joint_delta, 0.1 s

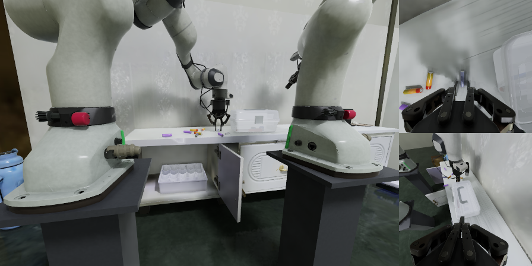R joints -122 29 83 -120 7 110 -112, 427 -552 588, 19 59 -79, 95 -31 0, 0. L joints -25 47 -22 -93 22 134 -38, 496 -167 344, -1 0 -100, -32 -95 0, 26. Camera -405 121 498, 96 -19 -19, -19 -98 0

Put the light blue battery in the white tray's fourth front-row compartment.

R500500500500500500500499 L501497500493506506497501
